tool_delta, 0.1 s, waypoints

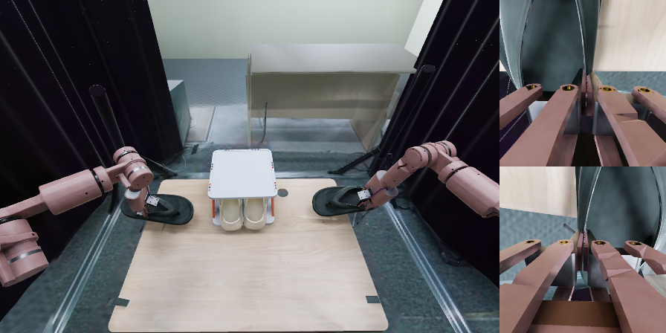R 412 710 554, -3 96 28, -13 -28 95, 1. L -380 709 519, -19 97 16, -9 15 -98, 1. Base. Camera 789, 0 68 74, 100 0 0

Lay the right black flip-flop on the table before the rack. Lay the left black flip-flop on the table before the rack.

R503500497500500503499 L500502498501500498499 B500500499
